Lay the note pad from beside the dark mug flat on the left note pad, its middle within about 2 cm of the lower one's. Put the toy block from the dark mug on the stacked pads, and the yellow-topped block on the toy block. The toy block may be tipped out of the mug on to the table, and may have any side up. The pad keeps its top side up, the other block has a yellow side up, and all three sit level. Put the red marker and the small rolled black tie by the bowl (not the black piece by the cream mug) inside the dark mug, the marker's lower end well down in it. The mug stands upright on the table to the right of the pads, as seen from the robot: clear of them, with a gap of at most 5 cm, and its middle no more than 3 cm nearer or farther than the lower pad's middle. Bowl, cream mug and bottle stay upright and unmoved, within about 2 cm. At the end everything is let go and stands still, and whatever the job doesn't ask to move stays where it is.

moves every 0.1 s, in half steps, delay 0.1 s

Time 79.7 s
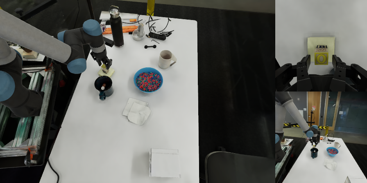C563 R446698396500600500587500451048

R454362497
R444366496
R440374496
R446396496
R456416498
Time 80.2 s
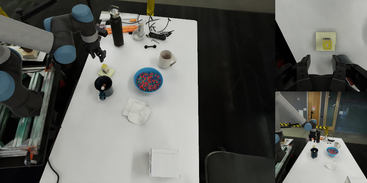C563 R440680396500600500587500451048

R469444498
R482464498
R490478499
R496488499
R498492499
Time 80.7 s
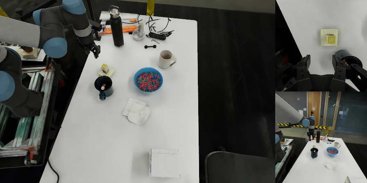C563 R435672395500600500587500451048

R500494500
hold
hold
hold
hold
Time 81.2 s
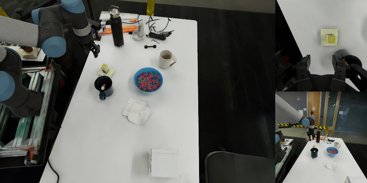C563 R435671395500600500587500451048

hold
hold
hold
hold
hold
